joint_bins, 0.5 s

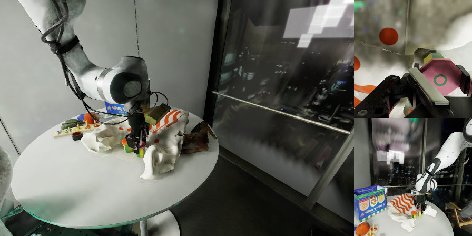R joints 22 2 -22 -149 2 150 -97, 434 5 44, -2 0 -100, -99 -11 2, 52. Camera 35 -318 426, 83 34 -44, 39 -92 3

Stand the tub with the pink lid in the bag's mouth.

128 128 128 128 128 128 128 34
